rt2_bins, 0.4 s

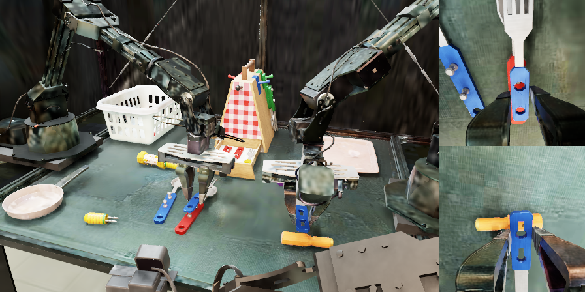R -180 -218 68, -6 1 -100, -18 98 2, 22. L -133 3 41, -1 -1 -100, 0 -100 1, 19. Camera -727 -251 432, 87 29 -40, 32 -95 0

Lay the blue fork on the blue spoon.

0 128 128 128 128 128 128 255 135 156 143 126 128 148 255
